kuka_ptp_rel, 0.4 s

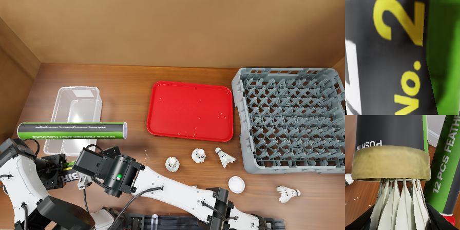R joints 72 133 142 -70 14 -45, 202 259 220, 35 36 -86, 83 31 47, 41. L joints 54 90 69 -72 2 -48, 161 449 134, 0 -7 -100, 98 19 -2, 68. Camera 75 54 891, 41 0 -91, 3 -100 1

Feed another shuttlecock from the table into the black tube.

R: PTP_REL {A1 0.36, A2 2.98, A3 4.98, A4 -2.17, A5 0.09, A6 0.12}
R: GRIP(36.6)
L: GRIP(27.5)
